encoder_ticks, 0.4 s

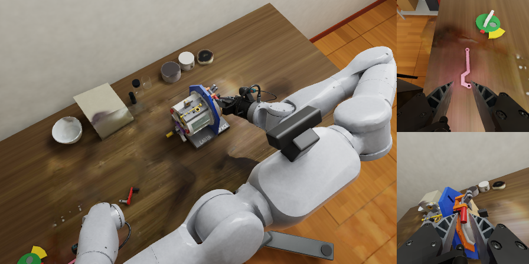R joints -38 -28 -11 -135 85 -29 -57, 382 -86 208, 86 25 -45, 4 -90 -43, 21. L joints -53 -4 104 -102 -165 -32 46, 213 554 44, -1 47 -88, 100 2 0, 33. Camera -34 286 1134, 35 -23 -91, -56 -83 0
1621,1729,1925,507,3011,1722,1404,21,1442,2002,3236,886,173,1679,2570,33

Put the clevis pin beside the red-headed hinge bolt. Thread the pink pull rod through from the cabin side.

1619,1742,1919,489,3000,1720,1397,20,1442,2002,3236,886,173,1679,2570,34
